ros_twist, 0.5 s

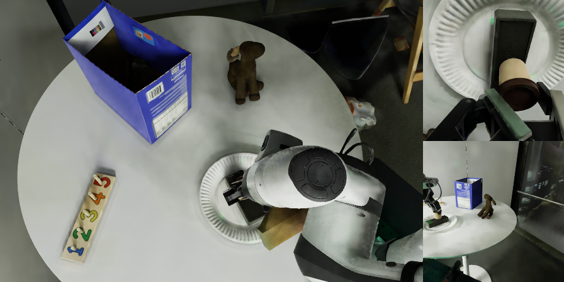R 351 164 86, 32 -5 -94, 20 98 1, 51. Camera 213 383 798, 34 -29 -89, -64 -77 1

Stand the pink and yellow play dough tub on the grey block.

twist: {linear: {x: 0.000, y: -0.001, z: 0.000}, angular: {x: 0.00, y: 0.00, z: 0.00}}
gripper: {position: 0.011}
